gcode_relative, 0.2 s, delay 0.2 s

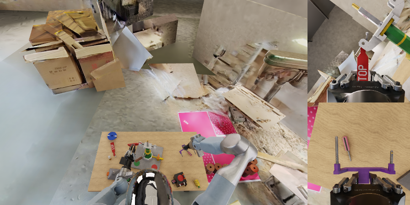R 541 -297 458, 36 16 -92, -43 90 -1, 26. L 514 128 541, 98 -21 0, -12 -55 -83, 27. Camera -59 1 1676, 68 -3 -74, -1 -100 2

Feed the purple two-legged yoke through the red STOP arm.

T1 G91 G1 X-16.1 Y6.5 Z6.0 A-0.3 B-0.1 C2.8 S7.7
T2 G91 G1 X0.0 Y0.0 Z0.0 A0.0 B0.0 C0.0 S9.1
